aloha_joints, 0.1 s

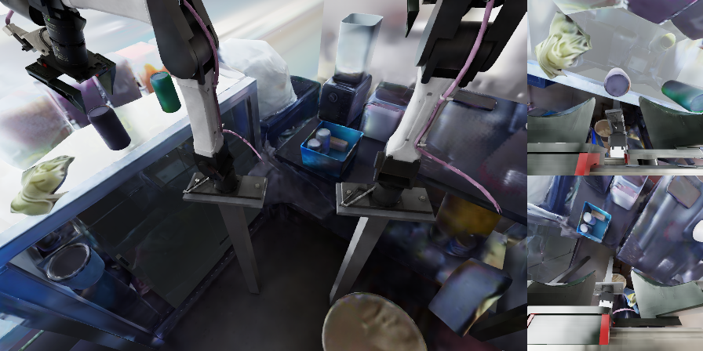R joints -12 85 111 -87 -5 -10, 274 -259 587, 49 -2 -87, -1 -100 1, 70. L joints 81 84 94 -70 0 0, 51 518 523, 8 48 -87, 99 -16 0, 87. Camera -423 -3 818, 65 16 -74, 16 -98 -7
[1.411, 1.472, 1.633, -1.227, 0.000, -0.003, 1.00, -0.206, 1.478, 1.936, -1.521, -0.086, -0.175, 0.81]

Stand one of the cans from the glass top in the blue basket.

[1.408, 1.462, 1.601, -1.203, -0.002, -0.001, 1.00, -0.206, 1.478, 1.936, -1.521, -0.086, -0.175, 0.81]
